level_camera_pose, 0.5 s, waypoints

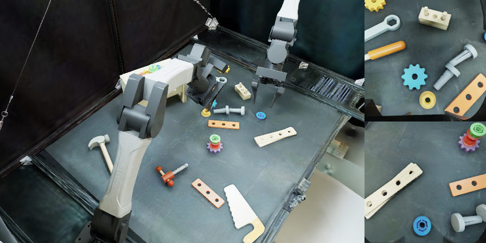R 295 774 800, -21 82 -54, -93 0 36, 58. L 77 777 788, 41 83 38, 69 -1 -72, 52. Camera 833, 0 74 67, 100 0 0
R574694450479582446407500536058 L519694447541583538569499428052

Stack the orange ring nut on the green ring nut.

R573695446480582446406500535058 L522695450541582539569500428052
